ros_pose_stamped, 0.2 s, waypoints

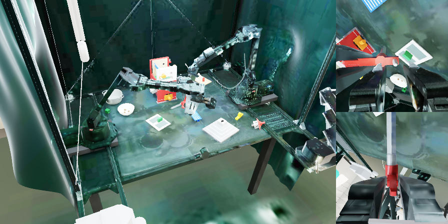R -55 -15 174, -47 55 -69, -27 -83 -49, 14. L -117 9 185, 60 -3 -80, -67 53 -53, 24. Camera -1021 484 936, 73 -30 -62, -38 -93 0
right_pose: {position: {x: -0.0554, y: -0.0147, z: 0.1744}, orientation: {x: -0.917, y: 0.061, z: 0.275, w: 0.283}}
right_gripper: {position: 0.0138}
left_pose: {position: {x: -0.1174, y: 0.0092, z: 0.1848}, orientation: {x: -0.455, y: 0.832, z: -0.168, w: 0.271}}
left_gripper: {position: 0.0243}

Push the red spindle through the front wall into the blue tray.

right_pose: {position: {x: -0.0553, y: -0.0147, z: 0.1744}, orientation: {x: -0.917, y: 0.061, z: 0.275, w: 0.283}}
right_gripper: {position: 0.0000}
left_pose: {position: {x: -0.1120, y: 0.0103, z: 0.1763}, orientation: {x: -0.451, y: 0.833, z: -0.164, w: 0.276}}
left_gripper: {position: 0.0238}
